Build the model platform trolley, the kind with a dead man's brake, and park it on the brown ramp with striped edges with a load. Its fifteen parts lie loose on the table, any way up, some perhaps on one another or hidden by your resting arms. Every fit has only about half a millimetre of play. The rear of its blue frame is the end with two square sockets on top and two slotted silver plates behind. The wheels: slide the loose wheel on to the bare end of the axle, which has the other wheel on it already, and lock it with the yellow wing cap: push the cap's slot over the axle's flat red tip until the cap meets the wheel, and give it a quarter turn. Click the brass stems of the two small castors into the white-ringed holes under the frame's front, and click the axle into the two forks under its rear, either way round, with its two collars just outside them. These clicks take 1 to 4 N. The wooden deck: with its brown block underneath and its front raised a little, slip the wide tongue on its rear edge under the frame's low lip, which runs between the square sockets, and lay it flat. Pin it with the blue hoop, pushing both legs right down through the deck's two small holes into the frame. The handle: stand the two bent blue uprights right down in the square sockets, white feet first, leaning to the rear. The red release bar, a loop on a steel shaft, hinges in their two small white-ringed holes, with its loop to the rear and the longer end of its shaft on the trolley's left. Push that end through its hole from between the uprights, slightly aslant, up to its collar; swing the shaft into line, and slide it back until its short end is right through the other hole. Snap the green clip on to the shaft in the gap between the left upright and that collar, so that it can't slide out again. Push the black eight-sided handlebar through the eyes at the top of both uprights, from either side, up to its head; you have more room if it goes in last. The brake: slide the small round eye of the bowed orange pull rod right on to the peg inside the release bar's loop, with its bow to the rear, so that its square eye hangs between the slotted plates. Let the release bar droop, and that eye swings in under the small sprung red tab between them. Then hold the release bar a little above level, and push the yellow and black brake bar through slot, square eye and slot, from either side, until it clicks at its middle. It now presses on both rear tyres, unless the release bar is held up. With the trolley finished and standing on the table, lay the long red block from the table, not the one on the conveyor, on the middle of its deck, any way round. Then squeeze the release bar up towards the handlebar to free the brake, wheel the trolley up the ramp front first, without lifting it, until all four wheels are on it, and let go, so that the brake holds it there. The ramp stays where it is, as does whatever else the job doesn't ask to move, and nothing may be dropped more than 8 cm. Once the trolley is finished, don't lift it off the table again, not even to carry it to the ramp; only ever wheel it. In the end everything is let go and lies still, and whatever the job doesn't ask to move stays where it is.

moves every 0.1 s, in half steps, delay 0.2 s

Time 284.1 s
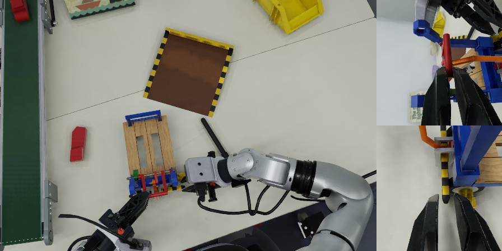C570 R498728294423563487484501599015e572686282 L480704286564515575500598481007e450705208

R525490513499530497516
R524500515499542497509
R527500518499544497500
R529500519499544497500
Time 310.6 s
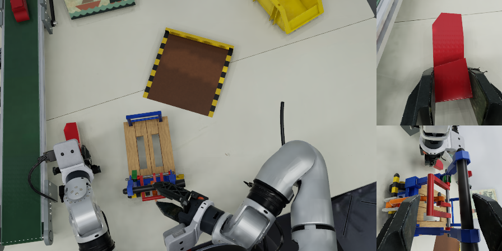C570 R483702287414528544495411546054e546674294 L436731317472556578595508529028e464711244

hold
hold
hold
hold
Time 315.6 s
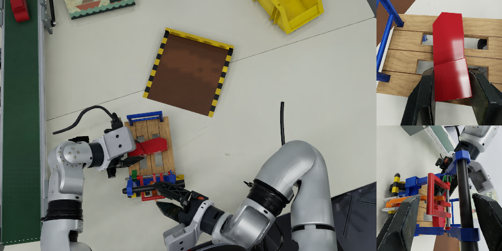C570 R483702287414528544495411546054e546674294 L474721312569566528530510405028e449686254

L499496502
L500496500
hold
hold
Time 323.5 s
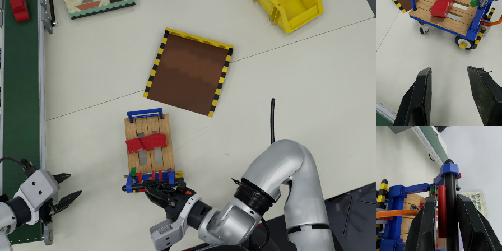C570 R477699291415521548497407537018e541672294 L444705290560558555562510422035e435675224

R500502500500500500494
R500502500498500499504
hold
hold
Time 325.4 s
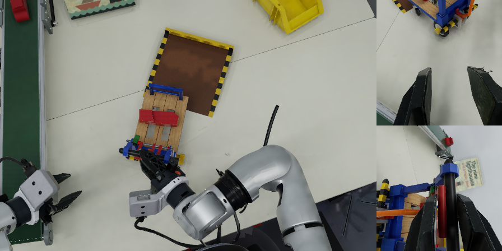C570 R476699309437521575511407536018e536676292 L444705290560558555562510422035e435675224

R518502574507516498500
R521502573510514497500
R525504573512508496500
R526504569512504496500
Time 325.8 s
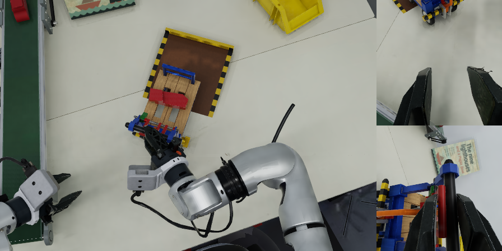C570 R479700322446519582515406531018e538674293 L444705290560558555562510422035e435675224

R527502567512498496500
R525502560510496497500
R519502543507496498500
R515498535503496497500
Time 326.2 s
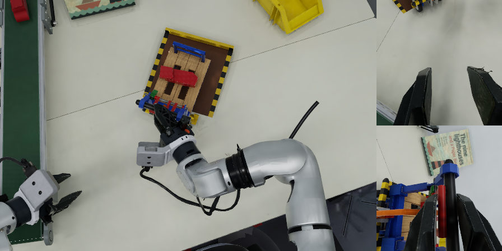C570 R484700334447515583513404525018e543671294 L444705290560558555562510422035e435675224

R512496532
R514498533501498498500
R513498528
R512498521
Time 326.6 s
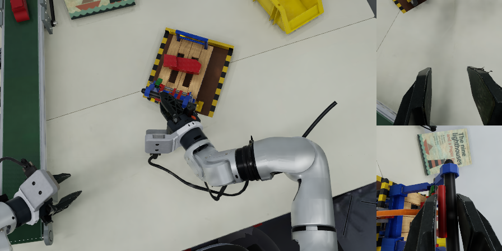C570 R486700339445514582512404524018e546670294 L444705290560558555562510422035e435675224

R508498518499498497500
R508498518
R510498520
R512498521
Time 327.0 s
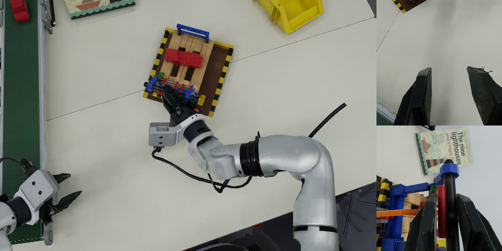C570 R487699342443514581511404525018e547669294 L444705290560558555562510422035e435675224

R511498517500500500500
R509498512
R506500508
R506500506
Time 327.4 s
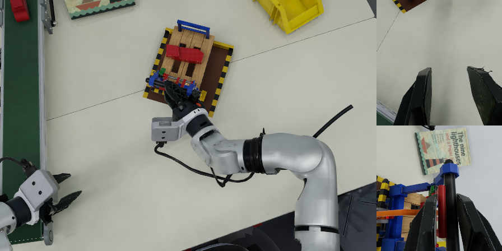C570 R488699344442514580511404525018e548668294 L444705290560558555562510422035e435675224

R506500506
R505500504
R505500504
R505500504
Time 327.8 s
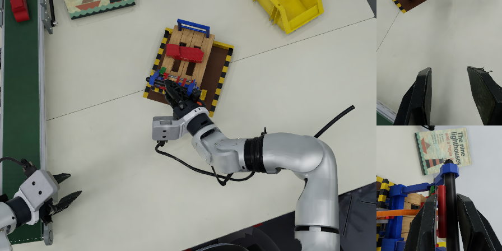C570 R488699345442514580511404525018e549668294 L444705290560558555562510422035e435675224

R505500504
R503500503
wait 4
R500502500500500500514
R500504500500500500512
R498506499502500501527
R496506499503498503520
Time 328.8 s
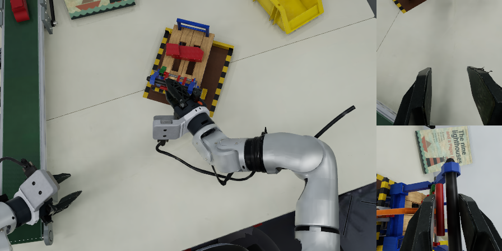C570 R489700345443516581510404526030e549669294 L444705290560558555562510422035e435675224

R492502497503498503510
R489498496505496504508
R487502493503496503508
R489502494503496503505
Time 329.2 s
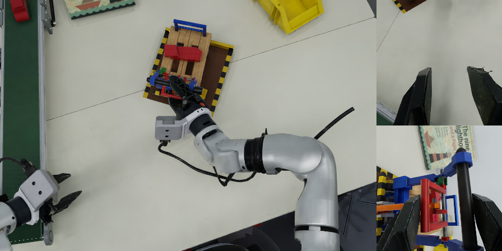C570 R490703345444516582510404526052e549670294 L444705290560558555562510422035e435675224

R489498494503496503500
R489494494503496503500
R489494494
R489494494
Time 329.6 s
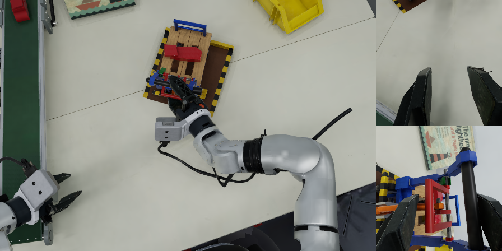C570 R490704345444516582510404526057e548671294 L444705290560558555562510422035e435675224

R489494494
R493494495
R494496498
R496498499
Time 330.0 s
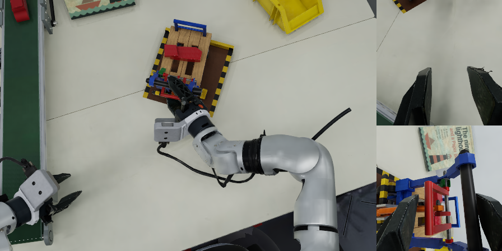C570 R489703345444515581511404525057e548671294 L444705290560558555562510422035e435675224

hold
hold
hold
hold
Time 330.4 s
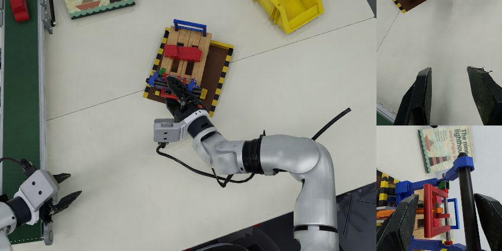C570 R488703345443514581511404525057e549670294 L444705290560558555562510422035e435675224

R514496478
R531492456
R525496460
R522498461
R524496464
R529496461
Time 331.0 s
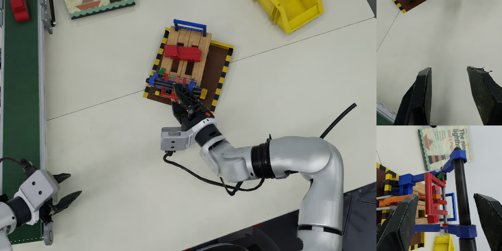C570 R493701339443514581511404524057e553669294 L444705290560558555562510422035e435675224

R516500474
R512500477
R514500479
R516500480
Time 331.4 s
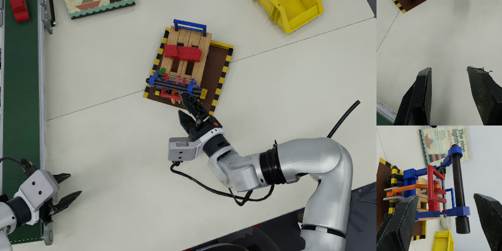C570 R496700334443513581511404524057e556668293 L444705290560558555562510422035e435675224

R515500482
R512500483
R512502483
R512502485
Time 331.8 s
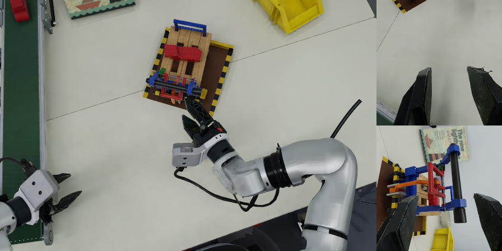C570 R498700331443513581511404524057e558668293 L444705290560558555562510422035e435675224

R511502487
R507502492
R506504496
R504504499
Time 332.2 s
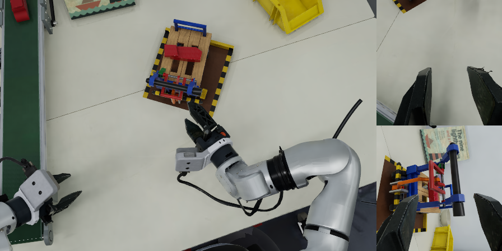C570 R499700329443513581511404524057e559668292 L444705290560558555562510422035e435675224

R504504499
R504504499
R503504499
hold
hold
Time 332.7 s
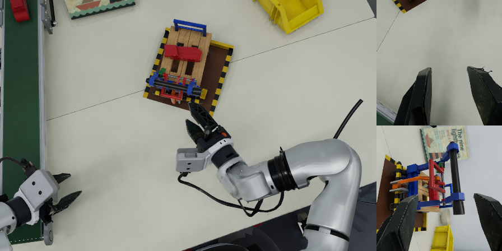C570 R500700329443514581511404524057e559668292 L444705291560558555562510422035e435675224

hold
hold
R509498503500498500460
R518498509502494501460
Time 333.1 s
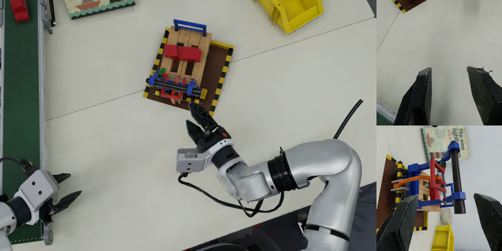C570 R500700329443514581511404525057e560667292 L444705291560558555562510422035e435675224

R527496514502490501460
R527496514502488501477
R526496518500486500493
R517494517500486500500
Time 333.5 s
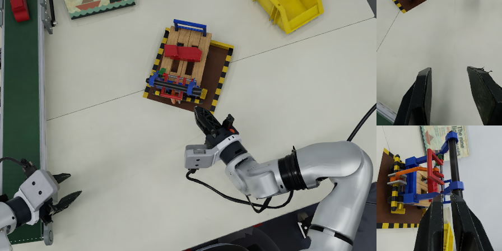C570 R505700331441514580511404525000e565665290 L444705290560558555562510422035e435675224

R510494514502488501500
R502496513502490501500
R501496515502492501500
R505496517500494500500
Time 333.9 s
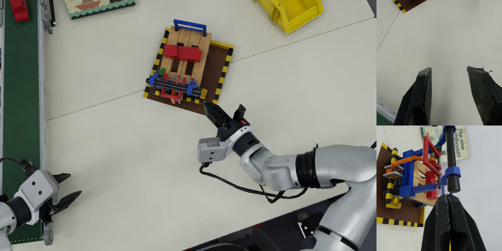C570 R508699334436514576510404526000e569663288 L444705290560558555562510422035e435675224

R503494516501494498500
R500494517501492498500
R500494513
R500494511
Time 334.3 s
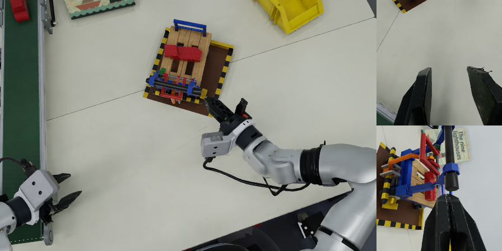C570 R508699337433515573508404527000e570663287 L444705290560558555562510422035e435675224

R499496510
R499496508
R498496506
R497496501
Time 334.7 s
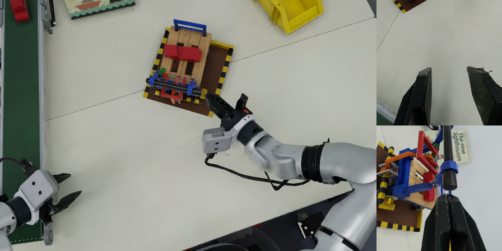C570 R509699338433515573508404527000e571663287 L444705290560558555562510422035e435675224

R497496501
R497496501
R497496501
hold
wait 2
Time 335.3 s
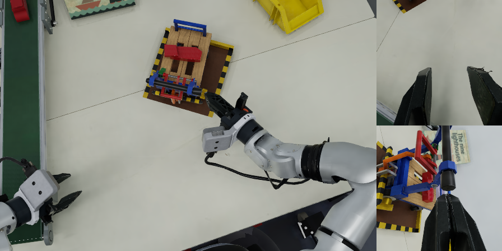C570 R508698338433514572508404526000e570663287 L444705290560558555562510422035e435675224

hold
R496500501
R492498504
R492498504
R494498504
R496498505
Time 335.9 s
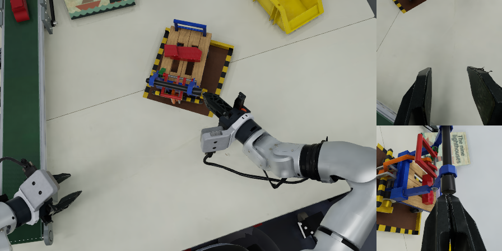C570 R507698338432515572507404526000e570663288 L444705291560558555562510422035e435675224

R496496505
R499496504
R499496504
R499496504
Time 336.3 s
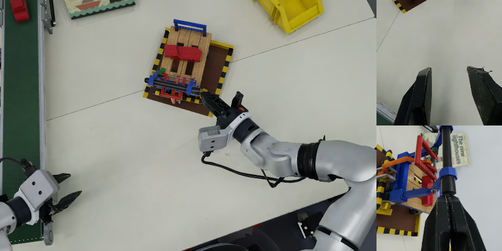C570 R506698339432515572507404526000e569663288 L444705291560558555562510422035e435675224

hold
hold
hold
hold
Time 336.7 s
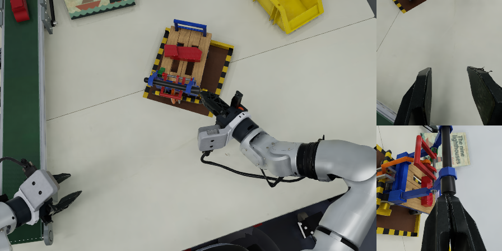C570 R506698339432515572507404526000e569663288 L444705291560558555562510422035e435675224

hold
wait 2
R515500495
R529502489
R541502474
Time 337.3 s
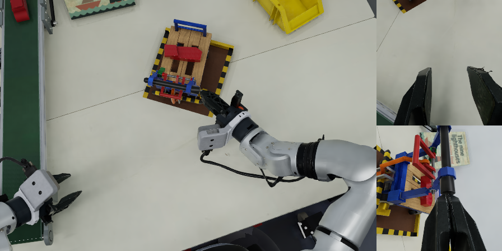C570 R506698339433514572507404526000e569663288 L444705291560558555562510422035e435675224

R539504467
R535504466
R519508475
R516508478
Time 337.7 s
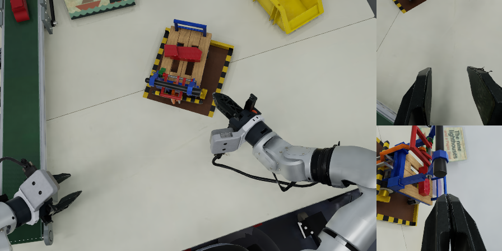C570 R513696337433513573508404525000e574661284 L444705291560558555562510422035e435675224

R517508481
R522508480
R517510481
R515508482498496499500
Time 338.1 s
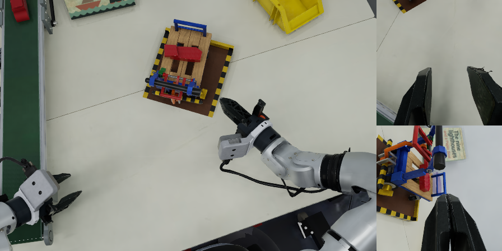C570 R517695334433513573508404525000e577660281 L444705291560558555562510422035e435675224

R516508485
R516510485
R514510486
R508510488
